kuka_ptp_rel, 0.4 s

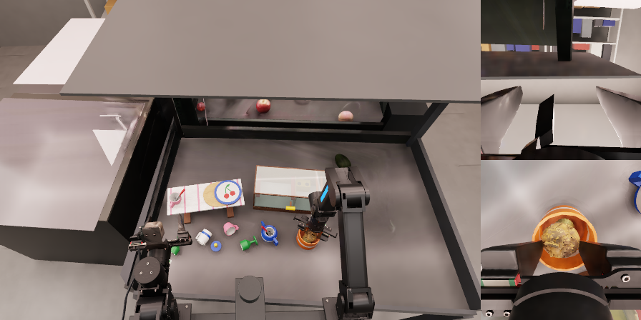R joints -1 149 63 -4 -1 30, 319 -252 82, -1 0 -100, 50 86 0, 49. L joints 0 2 0 -2 -2 -1, 245 260 455, 99 5 -11, -5 100 -3, 84. Camera -84 30 1219, 57 0 -82, -3 -100 -2

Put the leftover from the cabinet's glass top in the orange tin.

R: PTP_REL {A1 0.20, A2 2.09, A3 0.99, A4 1.09, A5 0.00, A6 0.19}
R: GRIP(37.8)
